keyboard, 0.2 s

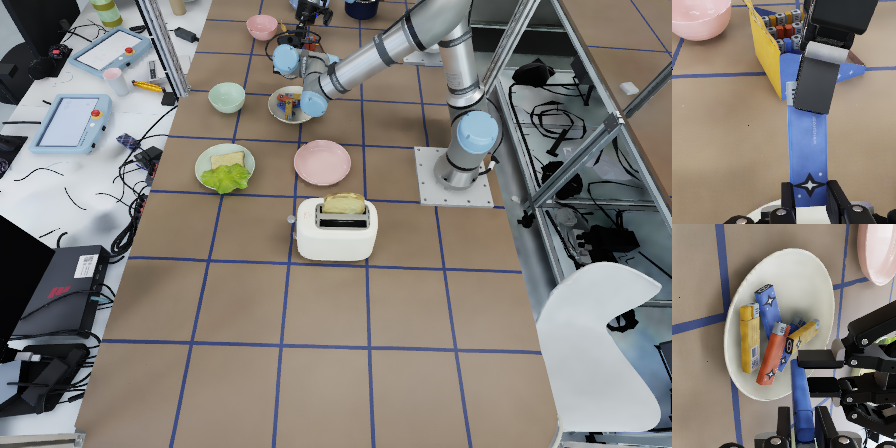R -106 843 1192, -27 68 -68, 0 -71 -70, 19. L -111 883 1134, 1 71 71, 100 0 -1, 24. Camera 999, 5 87 49, 100 -5 0

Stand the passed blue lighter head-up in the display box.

R> x19 L> x24
